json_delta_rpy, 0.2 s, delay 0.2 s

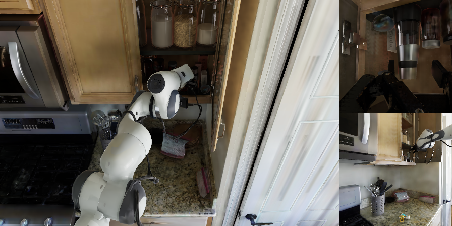R 778 -299 638, 81 -36 -46, 41 91 1, 57. Camera -247 -249 1290, 77 3 -64, 4 -100 0

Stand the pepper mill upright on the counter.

{"arm": {"position": {"x": 16.9, "y": -7.2, "z": -6.0}, "rotation": {"roll": -0.2, "pitch": -0.9, "yaw": 0.0}, "grip": 0.75}}
